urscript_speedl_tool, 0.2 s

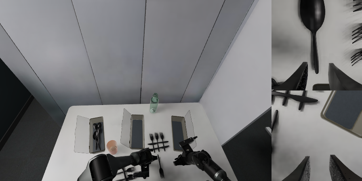R 286 851 245, -6 95 30, 94 -5 34, 26. L 53 929 250, -1 99 17, -99 0 -10, 26. Camera 976, 0 73 68, 100 -1 0

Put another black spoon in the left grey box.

speedl(in_tool([0.000, 0.000, 0.000, 0.00, 0.00, 0.00]), a=5) # right
rq_move(182) # right
speedl(in_tool([-0.008, -0.014, 0.042, 0.00, 0.00, 0.00]), a=5) # left
rq_move(182) # left
